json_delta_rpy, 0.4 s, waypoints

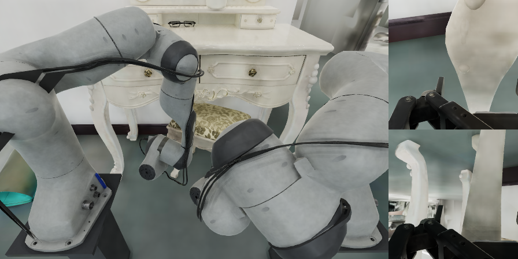R 293 -166 222, 73 -53 -43, 58 81 -1, 87. L 439 129 207, 85 -21 -48, -24 -97 -1, 88. Camera -348 29 952, 79 -1 -61, -1 -100 0

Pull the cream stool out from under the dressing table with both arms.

{"right": {"position": {"x": 1.1, "y": -1.8, "z": 3.1}, "rotation": {"roll": 1.0, "pitch": 0.6, "yaw": 0.4}, "grip": 0.38}, "left": {"position": {"x": 2.4, "y": 0.1, "z": -0.3}, "rotation": {"roll": -0.2, "pitch": 0.1, "yaw": 0.5}, "grip": 0.39}}
